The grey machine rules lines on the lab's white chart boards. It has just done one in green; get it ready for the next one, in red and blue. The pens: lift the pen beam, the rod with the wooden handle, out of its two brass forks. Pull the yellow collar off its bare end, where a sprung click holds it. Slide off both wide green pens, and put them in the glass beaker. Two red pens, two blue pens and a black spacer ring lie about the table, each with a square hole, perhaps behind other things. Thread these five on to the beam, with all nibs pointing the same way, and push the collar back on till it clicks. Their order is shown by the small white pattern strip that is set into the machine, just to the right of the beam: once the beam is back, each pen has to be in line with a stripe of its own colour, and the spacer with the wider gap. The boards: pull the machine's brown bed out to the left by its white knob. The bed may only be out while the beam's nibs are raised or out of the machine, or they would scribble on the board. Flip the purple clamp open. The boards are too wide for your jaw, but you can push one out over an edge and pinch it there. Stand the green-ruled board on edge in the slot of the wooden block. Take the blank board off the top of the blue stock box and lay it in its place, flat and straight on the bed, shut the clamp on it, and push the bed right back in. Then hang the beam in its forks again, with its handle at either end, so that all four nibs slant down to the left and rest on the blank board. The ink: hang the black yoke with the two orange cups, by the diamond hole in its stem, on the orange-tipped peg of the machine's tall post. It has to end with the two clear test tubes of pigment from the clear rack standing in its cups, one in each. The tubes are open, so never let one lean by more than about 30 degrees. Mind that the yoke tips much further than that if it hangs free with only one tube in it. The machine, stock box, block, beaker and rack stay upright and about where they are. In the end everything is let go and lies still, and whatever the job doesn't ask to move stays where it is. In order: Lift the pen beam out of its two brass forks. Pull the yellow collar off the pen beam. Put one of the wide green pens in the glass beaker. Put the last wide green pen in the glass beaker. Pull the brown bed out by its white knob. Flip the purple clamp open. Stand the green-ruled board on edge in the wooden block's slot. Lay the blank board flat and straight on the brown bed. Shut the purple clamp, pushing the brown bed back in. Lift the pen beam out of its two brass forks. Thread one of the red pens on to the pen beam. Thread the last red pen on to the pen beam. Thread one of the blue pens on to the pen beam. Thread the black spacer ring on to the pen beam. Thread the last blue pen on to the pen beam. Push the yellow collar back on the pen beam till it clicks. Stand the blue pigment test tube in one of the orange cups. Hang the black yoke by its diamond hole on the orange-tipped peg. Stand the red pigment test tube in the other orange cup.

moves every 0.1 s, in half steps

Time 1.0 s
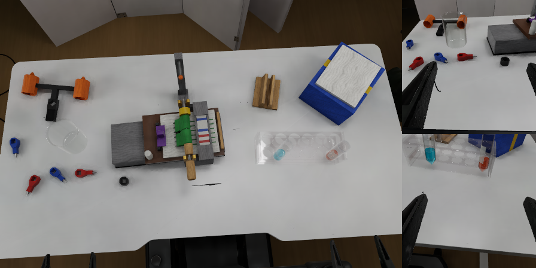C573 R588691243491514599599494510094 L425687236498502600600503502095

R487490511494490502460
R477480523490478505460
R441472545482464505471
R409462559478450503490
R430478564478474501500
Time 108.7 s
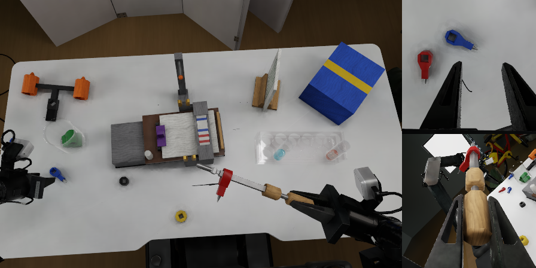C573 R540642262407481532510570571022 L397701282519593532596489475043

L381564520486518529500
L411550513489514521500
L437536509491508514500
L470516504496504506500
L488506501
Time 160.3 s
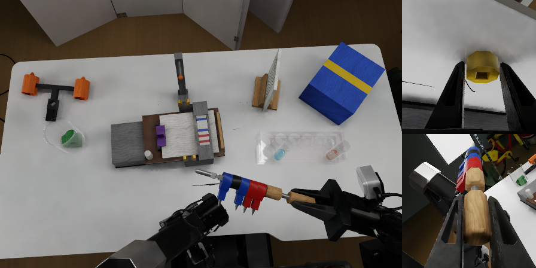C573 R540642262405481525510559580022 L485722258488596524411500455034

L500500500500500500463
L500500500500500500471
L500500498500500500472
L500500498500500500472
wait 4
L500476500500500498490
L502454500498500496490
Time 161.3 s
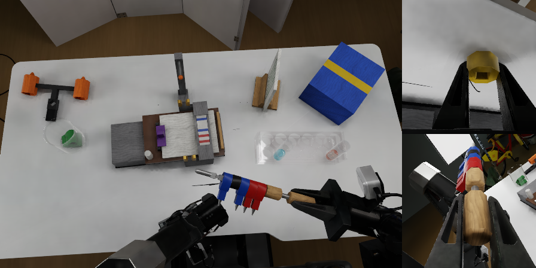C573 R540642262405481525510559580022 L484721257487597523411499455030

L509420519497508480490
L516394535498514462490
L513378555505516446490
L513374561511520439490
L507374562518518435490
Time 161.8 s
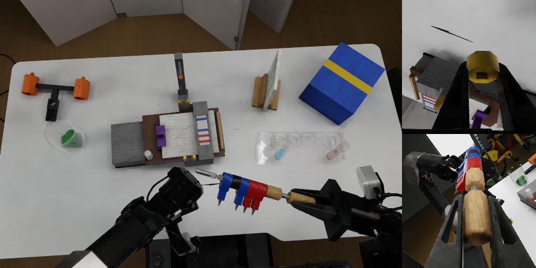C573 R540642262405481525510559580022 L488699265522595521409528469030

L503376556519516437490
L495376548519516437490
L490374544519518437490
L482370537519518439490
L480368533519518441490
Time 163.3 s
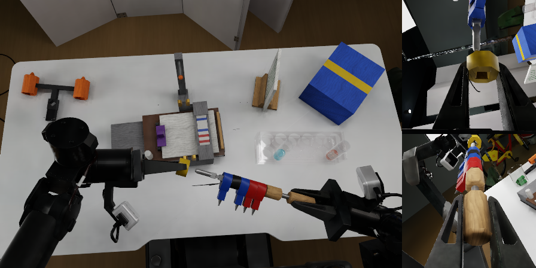C573 R540642262405481525510559580022 L493635275599512502488598518029

L500494496
L500494498
L500494498
L500494496
L500496498
L500496498
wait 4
L506498500
L510498501500500504490
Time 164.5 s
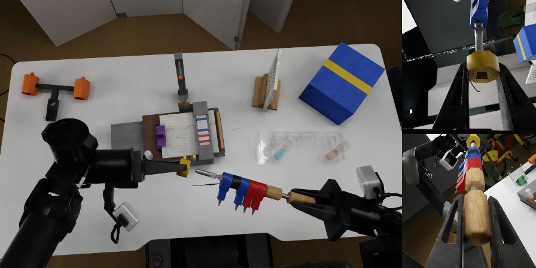C573 R540642262405481525510559580022 L493634274599512502488597519029

L516500499
L518502497
L522508497
L524510495
L532512494
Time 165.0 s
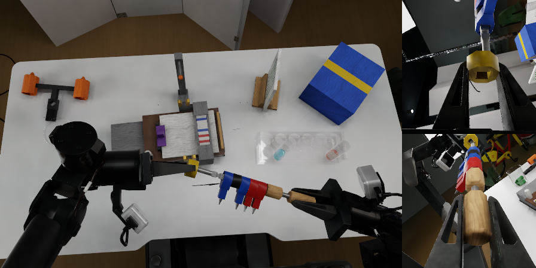C573 R540642263405481527511559580022 L497633274599513505486597520029

L547516485
R496498494 L559520475498508500490
R493498490 L572524462496514500490
R487500487500492498490 L573528452492520502490
R485500485500490498490 L573532446490526503490
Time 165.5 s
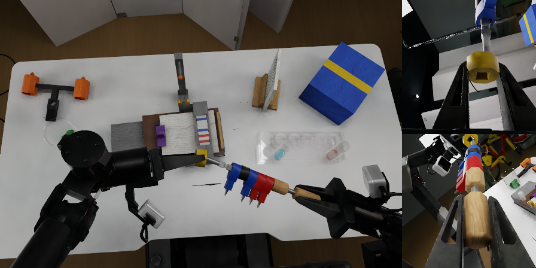C573 R542642264407481531514560579022 L501631278598511517485596524030

R483498485502490498490 L567532440488530497490
R483498485502490498490 L565530437485532489490
R479496485502488498490 L500500500500500500490
R483496487502490498490 L500500500500500500490
R487492487504490498490 L504500500490504495490
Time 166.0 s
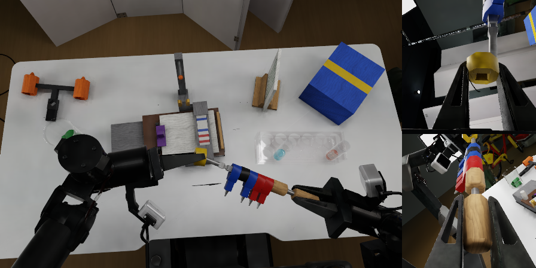C573 R541642264406481529513560579022 L501629278598507517489597522029

R493500490502492498490 L508510498498506498490
R493502490500492498490 L510514499498506500490
R493502488500492498490 L510512499
R493502488500494498490 L510514501
R493502490500494498490 L510514501
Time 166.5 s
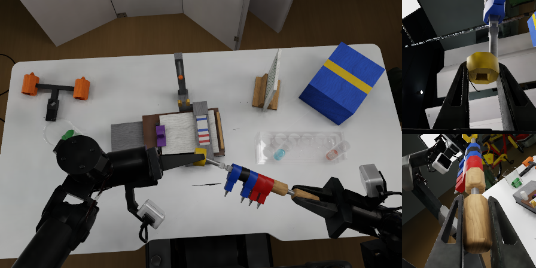C573 R541642264406481529513560579022 L500629278599505516491597523029

R493502490500494498490 L510512499
R493502490502494498490 L510512499
R493502490502494500490 L510512499
R493502490500494500490 L510512499
R493500490500492498490 L510512501
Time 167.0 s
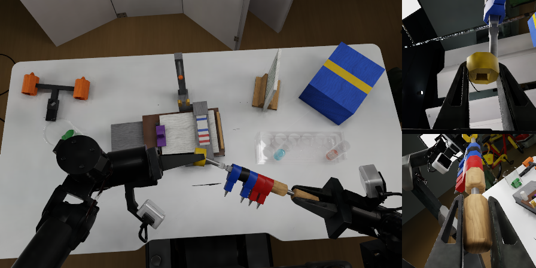C573 R541642264406481529513559579022 L500629278599505516491597524029

R493500490500492498490 L510512501
R495502490500494498490 L510514499
R495502490500494498490 L512514499
R495502490500494498490 L512512499
R495502490500494498490 L496516496496508506490
R495500490500494498490 L482518491494512508490
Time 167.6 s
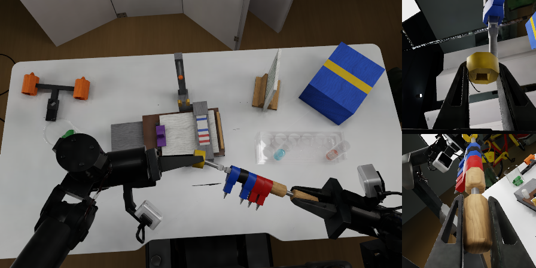C573 R541642264406482528512560579022 L500630277599506514490597523029

R494498494 L470518494492514508490
R500496502 L464520500491514510490
R504498504 L462518504492510508490
R504498504 L464514502490508505490
R504498504 L478510503494504504490
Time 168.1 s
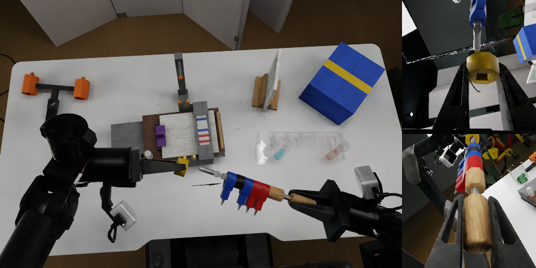C573 R539642262405483525510560580022 L492633274599513501487597520029

R502500504 L492506508
L500504506
L500504504
L500506504
L500504502
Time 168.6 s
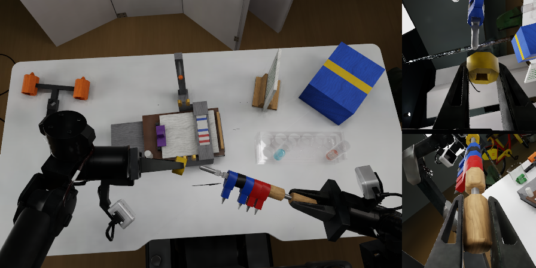C573 R540642262405482525510560580022 L492633275599514501486597519029

hold
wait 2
L510500501500502502490
L522496501502502504490
L528494500502502504490
L528492500502504504490
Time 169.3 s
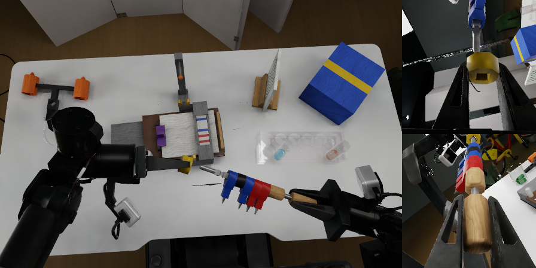C573 R540642262405482526510559580022 L494633275599516500485597519029

L518494499
L508498500
hold
hold
hold
L508498498504498500490
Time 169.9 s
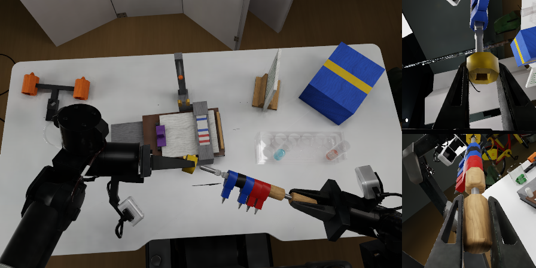C573 R540642262405482526510559580022 L496632275599517498484597519029

L514498495
L521502491
L523502489
L531504486
L539508482
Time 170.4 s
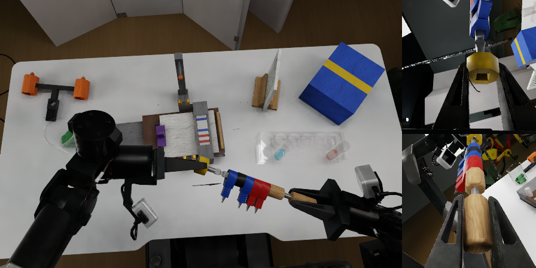C573 R540642263405483526511560579022 L502634275599517500483597520029

L547512481
L551514481
L541512484
L533510484
L521504485496504494490
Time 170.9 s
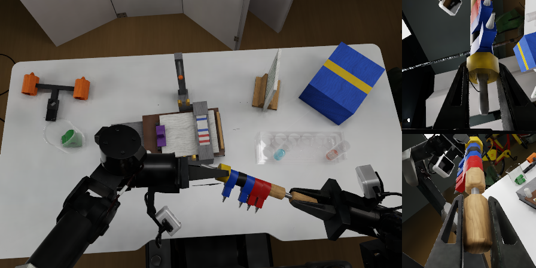C573 R540642263405482527511559580022 L511635272599516501484597520029

L515500487495504488490
L513502487502498496490
R496502496 L511504487506490506490
R496502496 L511506487505500514490
R496502496 L509508486503512518490
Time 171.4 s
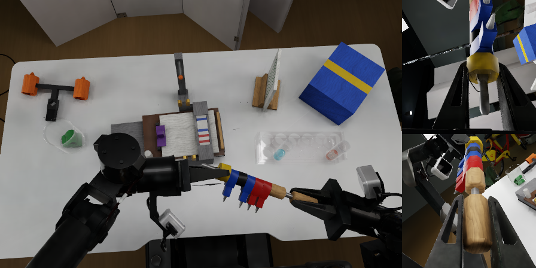C573 R540642263405482527511559580022 L511635272598519506480595522029

L511506491494520508490
L512504493490524495490
L512506493494510494490
L513506491500494494490
L511504485
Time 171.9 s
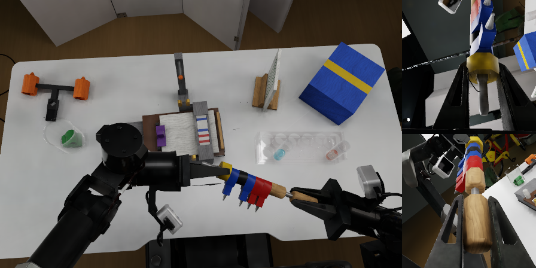C573 R540642263406482527512559580022 L511635273599517502483596521029

R498500496 L511504483
L511504487
L513504487
L513504487
L511504487
L511504487
L513504487
L513504487
L511504487
L511504487
L513504487
L513504487
L511504487498506502519
L511504487498506500519
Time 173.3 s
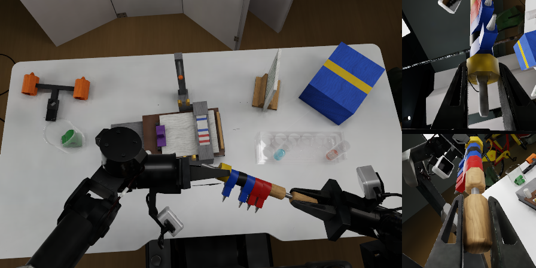C573 R540642262405482526511559580022 L512635271599517501483596521038

L511504489498504500515
R502500504
R502500502 L496498504
L498498504
hold
L474496503
L448492503
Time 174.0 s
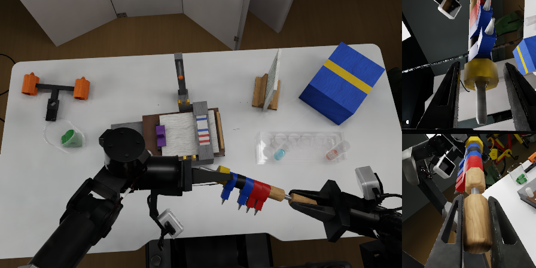C573 R540642262405482525510559580022 L510636271599517499483597520046

L422486504
L408476501
R480510507496504502490 L411480515486490499500
R459522514492510502490 L422486530468480498500
R430546532494520492490 L435498545452472495500
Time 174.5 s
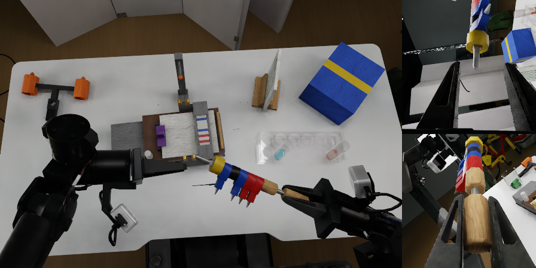C573 R535644266408482535518560578022 L491634275598517505483599501046

R415560553501532484490 L441504553442468495500
R405576561501538474490 L441508553442468493500
R400586563502542468490 L441506553442468491500
R401590549498544466490 L441510553443466489500
R402588535498544468490 L441510553443466487500
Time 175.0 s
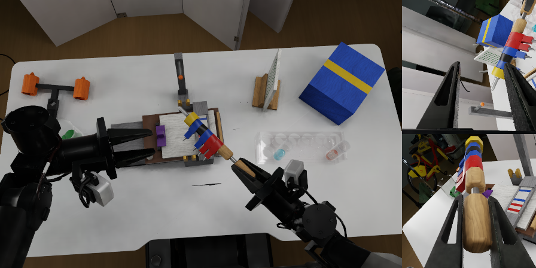C573 R516665284431502572564549559022 L477635287596516523499584446046

R405578517497546474490 L439512551443466485500
R408566505497550482490 L439512551443466483500
R408556505503552482490 L441512549445464481500
R407548509509552478490 L441512549447464481500
R425548516509540478490 L439512547447466479500
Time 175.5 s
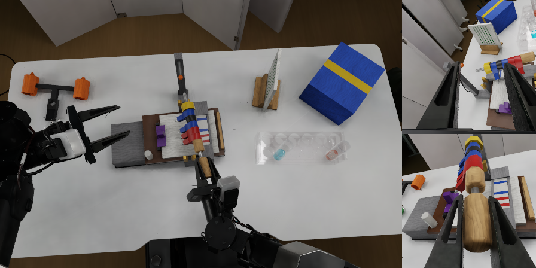C573 R500678289474509596592533522022 L464637298589517541529548417046

R441550519509528478490 L439514549447464475500
R469550514505516486490 L439516549449462473500
R482552505502506496490 L439516547451462473500
R492528500 L437520547451462473500
R496512498 L435520549453462471500
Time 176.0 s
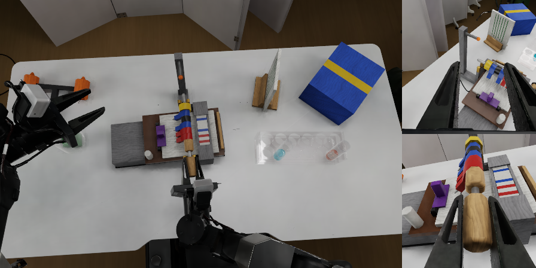C573 R493690292488506599597523510022 L447641311576521562565489424046

R498498496 L433520546456460468500
R498496496 L433522546456458468500
R498496496 L431526544460458468500
R498496496 L432528542460458466500
R498496498 L428532540460456464500
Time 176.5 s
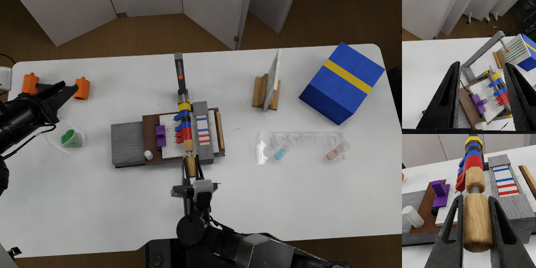C573 R493690292488506599597523510022 L430647322557528577574443466046

L428534540462456464500
L428540536464456462500
L426544534466454462500
L426548530468454462500
L428550528468454460500
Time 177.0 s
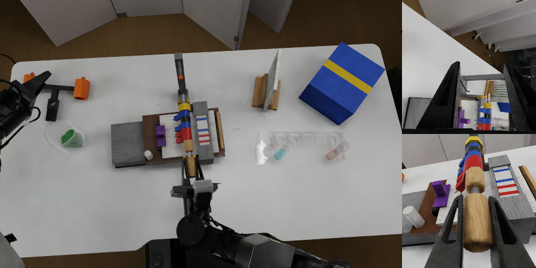C573 R493689292488506599597523510022 L414656330537537585554417512046

L431556524468454460500
L433560520468454460500
L437562515470456458500
L441564511470456458500
L448568505470454458500
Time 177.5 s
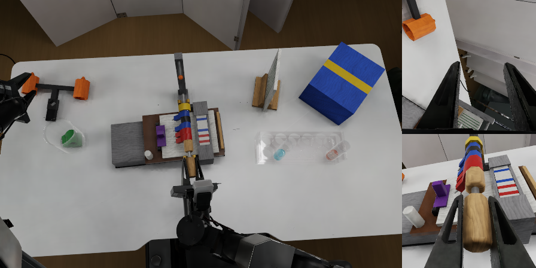C573 R493689292488506599597523510022 L398671334519550584506414550046

L454568501470454458500
L462568498470454458500
L466568496472454458500
L472568492472454458500
L477568489472454458500
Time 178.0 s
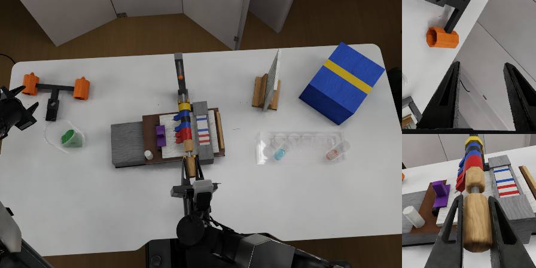C573 R493689292488506599597523510022 L388689333507568573445442560046

L483566487474454459500
L487564485474452461500
L491562483474450463500
L495560482474450463500
L501558480474452465500
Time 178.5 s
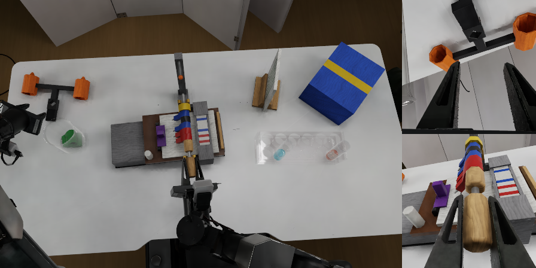C573 R493689292488506599597523510022 L385703329505580560410478537047

L503556480476452469500
L503542486481464477500
L505530490487476485500
L502522494490488493500
L504516496494498498500
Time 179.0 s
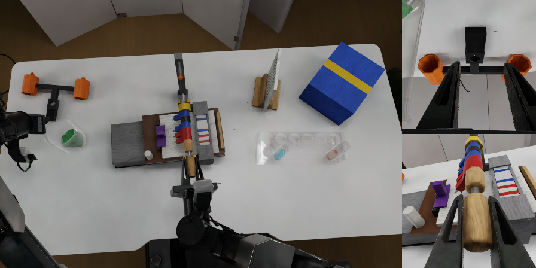C573 R493689292488506599597523510022 L385710326504586551400499510047

L504514496
L504514496
L504514496
L504514498
L504514498
L504514498
L504512498
L504512498
L502512498
L502512498
L502512498
L502512498
L502512496
L502512498
L502512498
R500512498 L503526510
R498524498500502502490 L505542524494500500500
R498532498 L504558532492500500500
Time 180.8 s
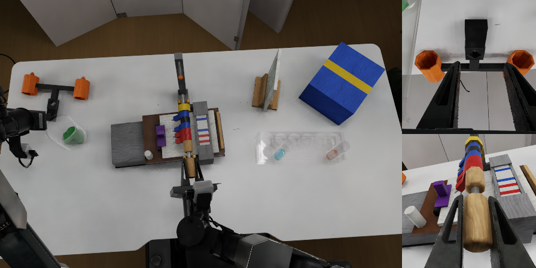C573 R492690292488505599596525510022 L385710329504585552400499509047

R500534498 L504574530490502499500
R502530500500500492490 L503584518488502499500
R500500500500500500490 L500500500500500500500
R500500500500500500490 L500500500
L501504486
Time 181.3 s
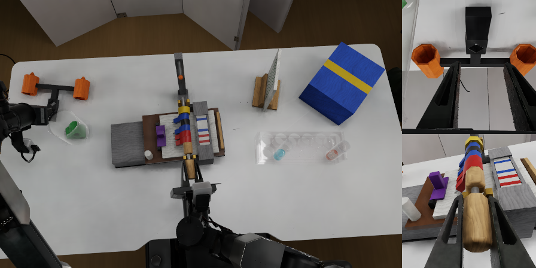C573 R492694291488506599597523510022 L386710333505584554400500509047

R500504500 L496500496
R500506500 L496500496
R500506500 L496500496
R500506500 L496500496
R500504500 L496500496
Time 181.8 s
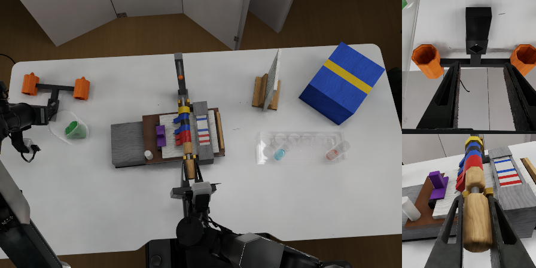C573 R492694291488506599597523510022 L386710333505584554400500509047

L496500496
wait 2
R502486500 L498518498496500502500
R502470500 L498536498492502502500
R502456502 L498550502490502501500
R502452504 L498566506490500501500
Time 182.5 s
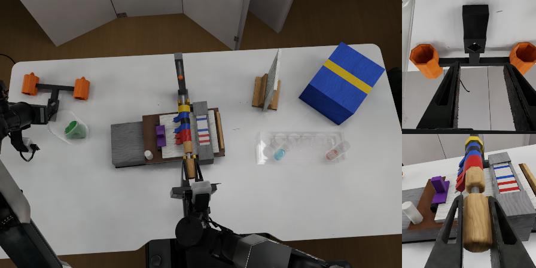C573 R492690291488506599597521510022 L385709334504583555401498510047

R502470504 L500574506488500499500
R500486502 L504586506486500497500
R502496504 L506586498484500497500
R502496504 L511584489482500497500
R502496504 L513586483478500495500
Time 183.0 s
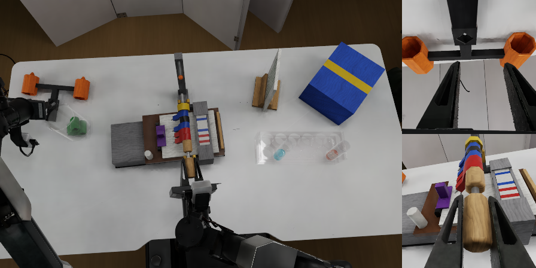C573 R492688291488506599597522510022 L383709338501581559400495509047

R502496504 L515586481478502495500
R502496502 L517586479478502495500
L515586479478502495500
L517586477476502495500
L519586477476502495500
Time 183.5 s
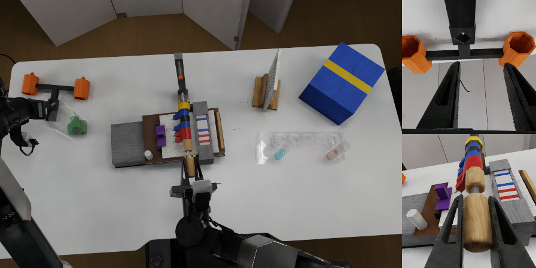C573 R492687292488506599597522510022 L383709338501580559400495508047

L519586477476502495500
L519586477476504495500
L519586477476504495500
L519586477476504493500
L519584477476504495500
L500500500500500500500
hold
L502510498
L502510498
L502510498
L502510498
L502510498
L502510498
L502510498
R500514498 L502504498
R500530496500500502490 L504498498
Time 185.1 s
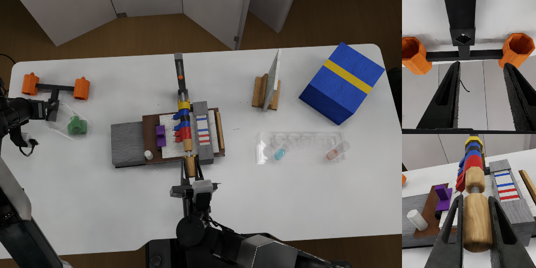C573 R492687292488505599597523510022 L383709338501581559400495508047

R500538496 L502486498
R498538496 L500474500
R498534498 L498456496
R498526498 L496438494508500500500
R498520498500500494490 L503424484510506501500
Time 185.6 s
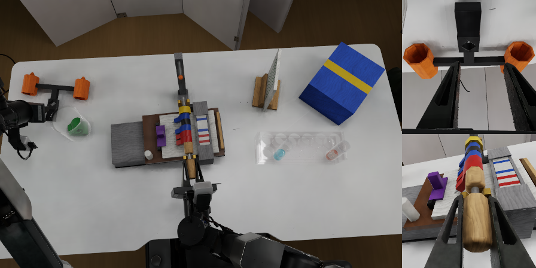C573 R493694292488506599597522510022 L384708334503585553401497510047

R500520496501500486490 L505410478510510499500
R500514496501500480490 L525412475510514497500
R498510498501500478490 L541424476510516497500
R498506498501500486490 L561440483508514496500
R498504498 L572450496508512496500
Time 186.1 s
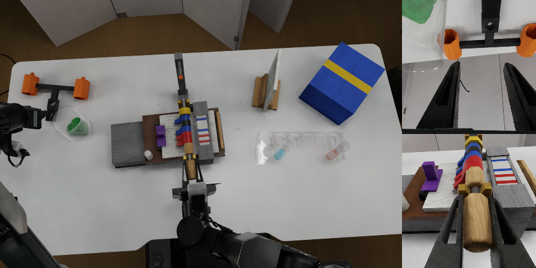C573 R493696292489506599599509511022 L392697327511585552402500521047

R498504498 L570460502508512496500
R498504498 L560464503508510496500
R498504498 L534468506510506499500
R498504498 L514470509510502501500
R498504498 L506470508510500501500
